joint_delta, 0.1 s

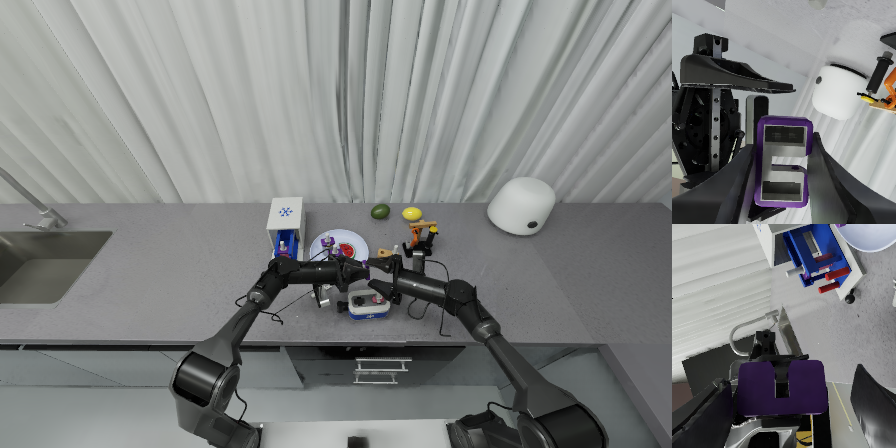R joints 13 76 -57 85 45 10, 320 -59 221, 48 84 -25, -35 -8 -93, 65. L joints -21 94 -78 -80 58 -107, 327 -33 225, 14 -96 -23, 91 22 -34, 29. Camera -64 31 822, 69 0 -73, -2 -100 -2

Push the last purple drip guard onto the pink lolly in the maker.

R513510492510479493501 L500500500500500500471
